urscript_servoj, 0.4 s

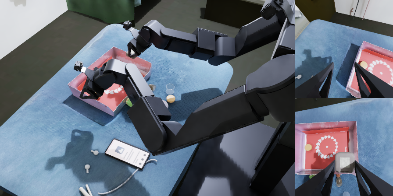R joints -41 3 33 -75 -14 -38 80, 585 -98 139, 50 -1 -87, -12 -99 -6, 47. L joints 45 -14 -44 72 25 53 -61, 624 206 152, 66 24 -71, 34 -94 0, 54. Camera 75 741 928, 31 -59 -74, -88 -47 0
servoj([-0.7106, 0.0600, 0.5733, -1.3020, -0.2495, -0.6621, 1.4000]) # right
rq_move(135) # right
servoj([0.7875, -0.2518, -0.7596, 1.2592, 0.4446, 0.9296, -1.0693]) # left
rq_move(118) # left

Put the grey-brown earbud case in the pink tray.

servoj([-0.8081, -0.1029, 0.5709, -0.7929, -0.3586, -0.6504, 1.0048]) # right
rq_move(165) # right
rq_move(116) # left
